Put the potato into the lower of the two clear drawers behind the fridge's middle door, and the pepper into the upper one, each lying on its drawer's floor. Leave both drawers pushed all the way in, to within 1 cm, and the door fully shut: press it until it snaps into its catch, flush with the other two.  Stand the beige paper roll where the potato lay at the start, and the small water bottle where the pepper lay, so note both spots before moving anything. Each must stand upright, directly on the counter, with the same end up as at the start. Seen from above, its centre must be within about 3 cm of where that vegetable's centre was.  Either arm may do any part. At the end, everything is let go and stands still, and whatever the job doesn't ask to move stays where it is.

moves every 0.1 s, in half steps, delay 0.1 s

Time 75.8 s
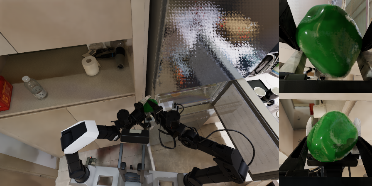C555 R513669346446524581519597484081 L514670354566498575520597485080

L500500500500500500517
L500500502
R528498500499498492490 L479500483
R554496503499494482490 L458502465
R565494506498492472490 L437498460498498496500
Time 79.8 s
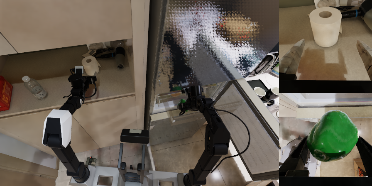C555 R570705366490588546598500520081 L419668405493524597600503506098

R498504498 L487502515
R498504498 L489502515500496496500
R498504498 L489502511
R498506500 L492500506
R498506500 L494500502
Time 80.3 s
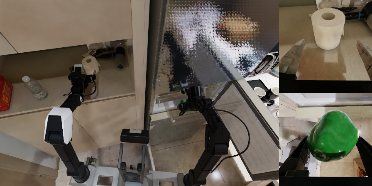C555 R570706366490588546598500520081 L417669408492524597600501509098

R498504500 L496498502
hold
hold
hold
hold
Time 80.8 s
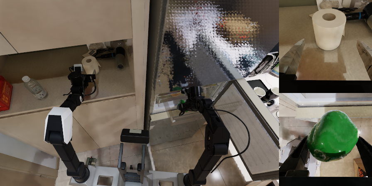C555 R570707366490588546598500521081 L416669408491524597600501509098

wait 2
R500500500500500500519 L497506522
R500500500500500500519 L495512546
R500500500500500500516 L492520563
L492524565
R502474496 L492518563
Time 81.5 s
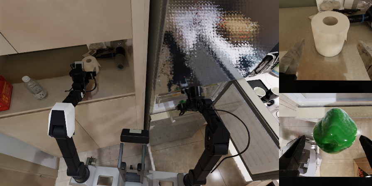C555 R570707366490588546598500521098 L415671417491524597600500509098

R502444494 L494514563
R502422496 L494512563
R502420498 L494514563
R509426487506502500500 L495512548
R515430477510502501500 L498508536
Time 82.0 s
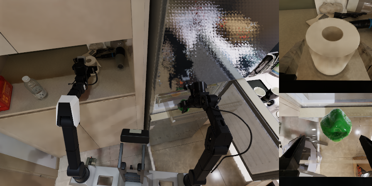C555 R571695364490588546598500521098 L414674430491524597600501509098

R516444475508502501500 L498504524
R528454464516504503460 L497500520
R535466454522506503460 L497502518
R544488437526506504460 L497502516
R542500435532504506460 L499504512
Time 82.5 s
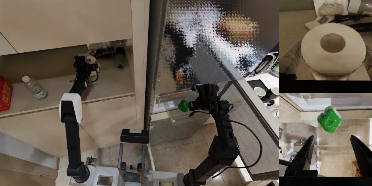C555 R575683358489583555598500519065 L413675436491524597600501509098

R540524433534504506460 L498502506
R534538436536502506463
R529556444535500508479 L500498500500500500460
R525564450533500508500 L500498500500500500460
R522574465526500506500 L500500500500500500460
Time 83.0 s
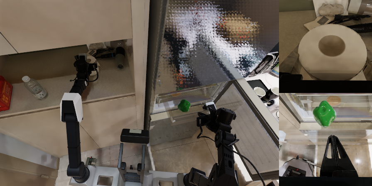C555 R583688344482557580598500522000 L413676438491524597600500509087

R518580475520502505500 L500500500500500500460
R513582489512504503500 L500500500500500500460
R510578497506504504500
R506554500
R504548504 L500490494
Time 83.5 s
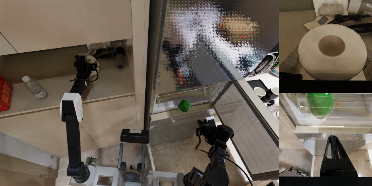C555 R586704341481543588598498522000 L413676438491524597600500509087

R502540508 L501482492
R501542508498502502500 L501480490
R498536506 L501478492
R498526504 L502478494
R498516502 L501474492
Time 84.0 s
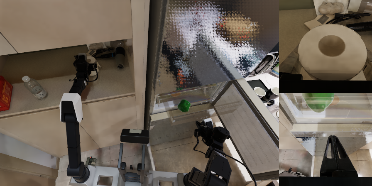C555 R587711342482542589598498521000 L413676437491526596600501509087

R500508500 L501468492
L501466490
L501466492
L501468490
L501470492
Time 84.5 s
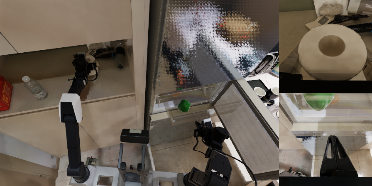C555 R587713342481543588598499521000 L413673435491527596600501509087

L502476494
L502480498
L502484498
L502484498
L502486498
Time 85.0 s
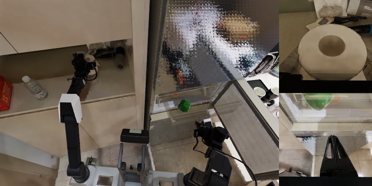C555 R587713342481543588598499521000 L413671435491526596600501509087

L502486498
L502488498
L502490500
L502494500
hold
hold
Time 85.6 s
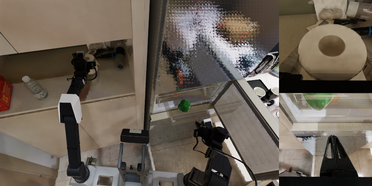C555 R587713342481543588598499521000 L413669434491525597600500509087

hold
R494500524504500502500 L484500475500502500490
R489498551508500501500 L471498448500506500490
R483502555508498501500 L460494438
R482502559508496501500 L454490437
R480502567508496501500 L458496437498496502490
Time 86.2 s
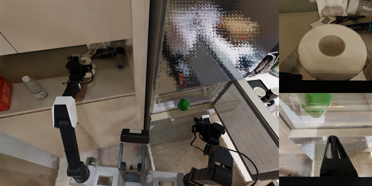C555 R586713351483539591598499519000 L409668426494524597600499506087

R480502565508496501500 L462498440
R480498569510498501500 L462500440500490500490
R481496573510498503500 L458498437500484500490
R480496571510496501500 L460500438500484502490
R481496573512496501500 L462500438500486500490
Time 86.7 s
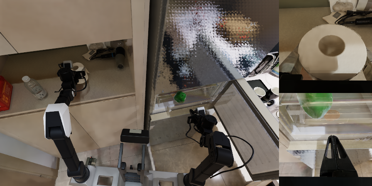C555 R582714364482533593598500519000 L401668413488525596599500513087

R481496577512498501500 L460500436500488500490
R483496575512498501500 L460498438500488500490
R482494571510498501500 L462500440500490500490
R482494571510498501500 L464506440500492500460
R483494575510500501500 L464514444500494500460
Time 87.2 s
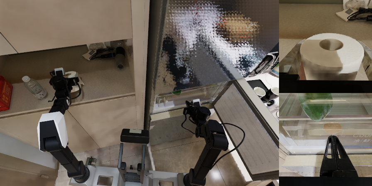C555 R579714382480525595598500520000 L391668398478525594597500523093

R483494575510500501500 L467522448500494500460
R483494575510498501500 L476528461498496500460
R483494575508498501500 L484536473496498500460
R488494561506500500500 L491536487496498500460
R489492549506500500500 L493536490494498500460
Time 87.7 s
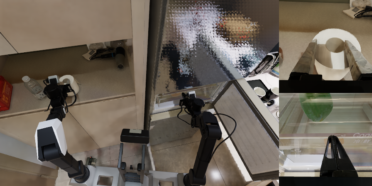C555 R575714399480519596598500521000 L386669389475521594597500526047

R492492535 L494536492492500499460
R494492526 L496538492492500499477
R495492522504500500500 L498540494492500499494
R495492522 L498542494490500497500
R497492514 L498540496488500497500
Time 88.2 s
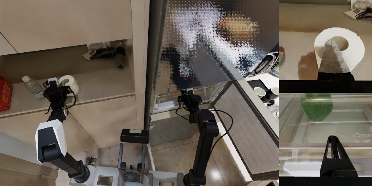C555 R574714405480518596598500521000 L385670387474518595596500527000

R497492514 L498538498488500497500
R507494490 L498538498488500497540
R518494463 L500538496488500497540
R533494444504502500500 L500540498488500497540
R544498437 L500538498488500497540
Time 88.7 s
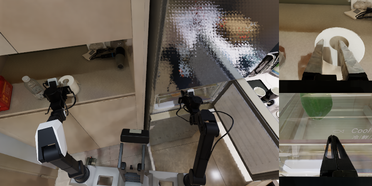C555 R575714401480518596598500521000 L385670387473518595596500527035

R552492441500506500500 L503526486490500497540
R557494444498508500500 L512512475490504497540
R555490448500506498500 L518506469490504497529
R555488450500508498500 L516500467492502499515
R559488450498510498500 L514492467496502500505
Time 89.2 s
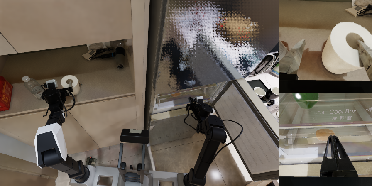C555 R587714388484519597599501516000 L385670382473522594596500528097

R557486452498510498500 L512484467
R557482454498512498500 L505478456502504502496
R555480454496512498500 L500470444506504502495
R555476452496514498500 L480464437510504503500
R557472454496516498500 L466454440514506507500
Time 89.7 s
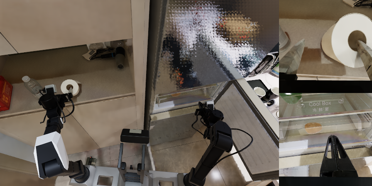C555 R600712378492522597600501508000 L388671373477527593597499524097

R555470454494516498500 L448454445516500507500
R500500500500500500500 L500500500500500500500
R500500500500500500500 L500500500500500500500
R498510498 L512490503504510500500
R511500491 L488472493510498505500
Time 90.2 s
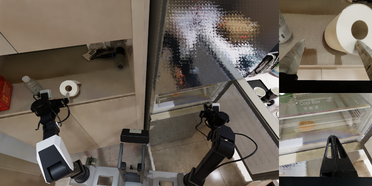C555 R607710372499526596600501500000 L384673366483529594598496519096

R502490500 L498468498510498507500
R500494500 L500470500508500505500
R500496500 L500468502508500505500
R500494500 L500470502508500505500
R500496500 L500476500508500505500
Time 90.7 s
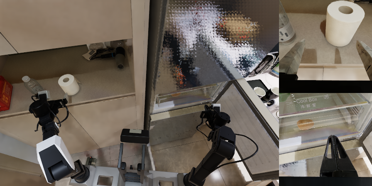C555 R608710371500527596600501499000 L383673365482529594598496520096

R500496500 L500486500
L500494500
hold
hold
R517482485500506498500 L515502521500498502505
R536466470500512496500 L531506544500496504505
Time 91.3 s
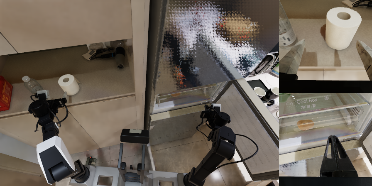C555 R608710370501527596600501499000 L383670365480525595598498521097

R548456459498516496500 L548510561
R550458459496518498500 L548514565498502500500
R549460457494520500500 L528514566
R549460457492522501500 L515514571
R549458457492522499500 L497520572
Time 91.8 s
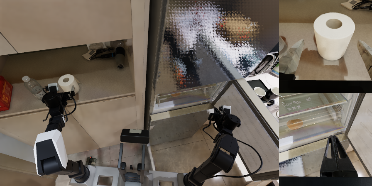C555 R618703362513531594599501487000 L389671377477524594597501524100

R549458457494522498500 L491522573
R549458455494522500500 L492518561
R549458455492522502500 L493512549
R551456455492522501500 L496508532
R553454455492524501500 L499506522
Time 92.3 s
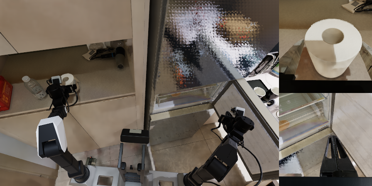C555 R629695351528539588595501469000 L387674391477525594597501523100

R549458457494524502500 L501506516
R549458457494522502500 L501504514
R551460455492522502500 L501504512
R551460457492522502500 L503504510
R552462459494524502500 L504502508
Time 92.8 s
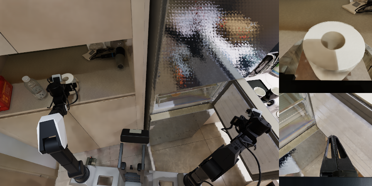C555 R642684339544546577587500450000 L386675395477525594597501523100

R555464456494524502500 L504502506
R553470457494522504500 L504502504
R555472456494522504500 L504502504500500500460
R559472454494524504500 L504502504500500500460
R559476456494522504500 L504504504500502500460
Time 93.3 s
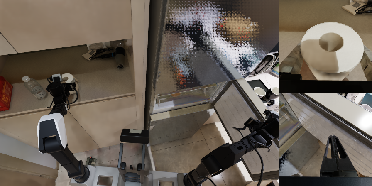C555 R653676328556550566576500435000 L386675395477524594597501524088

R559480458494520504500 L504502502500502500460
R563484456494520504500 L502502502500500500460
R563484456496520504500 L502502500500500500460
R565488458496520504500
R567490458496520504500
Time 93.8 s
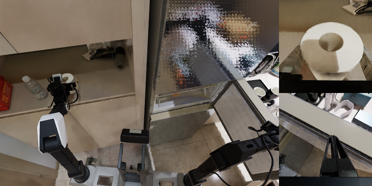C555 R667671317564555554564500423000 L386675396477524594597501524087

R566494460498518502500
R568498460498518502500 L502490500
R568502462498516502500 L500482498
R564502468500514502500 L500480496
R543504479500510502500 L498482496
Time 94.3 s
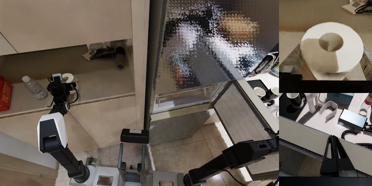C555 R682669308570556544553499415000 L386675396477525594597501523087

R537504486500506502500 L498480496
R535504488500504502500 L496476496
R535502488500506500500 L496476496
R529508490 L498476496
R524506493 L498480496
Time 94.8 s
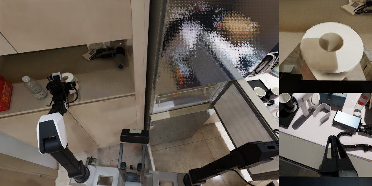C555 R690669305572557540549500413000 L387673396478526594597501523087

R522504493498502502500 L496480496
R520504495 L496480496
R520502495500502500500 L496482496
R518504493 L496482496
R516504495500504500500 L496482496
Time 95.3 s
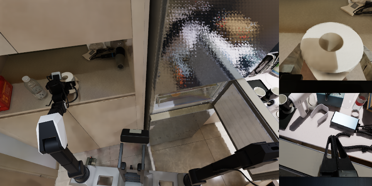C555 R694669303572557539548500412000 L387672395478526594597501523087

R510504497 L498484498
R504504500 L498486498
R502504502 L496486496
L496486496
L496486496
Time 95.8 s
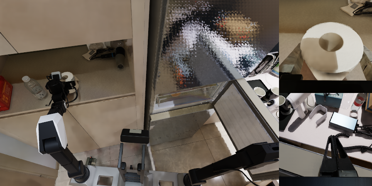C555 R696670303573557538547499412000 L387672395478526594597501523087

L498490498
L498494500
L498496500
hold
hold
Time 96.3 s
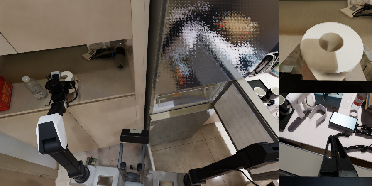C555 R696670303573557538546500411000 L387670395478525594597501523087

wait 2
L495500482
L494502464
L493502454
L495504454
L496512462
L496520470
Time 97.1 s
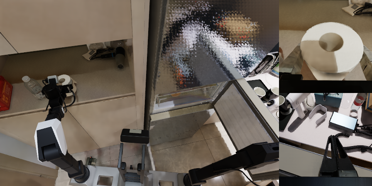C555 R696670303573557538546500411000 L386670388478524594597500523087

L497524484
L500524494
L500522500
L500522500
L502520500
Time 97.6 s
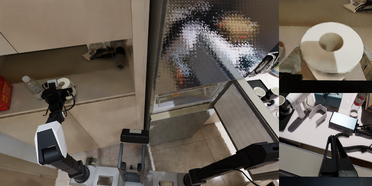C555 R696670303573557538546500411000 L385673384477524594597500524087

L502518500
L502512502
L502508502
L502508502498502500515
L502508500498502500515
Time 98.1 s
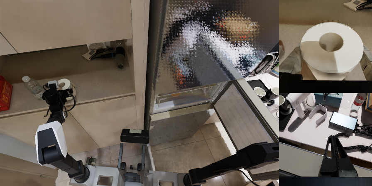C555 R696670303573557538546500411000 L385675384477524594597500524087

L502508500498502500512
L500510500
L503500486
L508490467
L511480457
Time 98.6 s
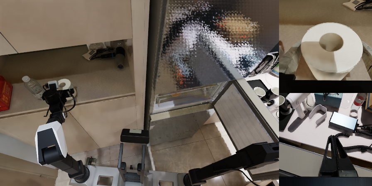C555 R696670303573557538546500411000 L385675383478524595597500523100

L511478455
L509482455
L509484455
L509482455
L509480455
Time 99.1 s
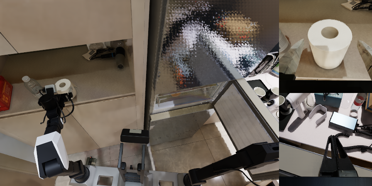C555 R696670303573557538546500411000 L388670374478524595597500523100

L497482448502502500500
L484482439504506502500
L462486438506502502500
L448488441506500502500
L439492450508490501500
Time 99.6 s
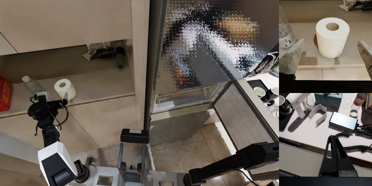C555 R696670303573557538546500411000 L386665360484520597599500517100

L431494454508478501500
L431496462508476501500
L432494466508474503500
L457498481506484502500
L459504489504488500500
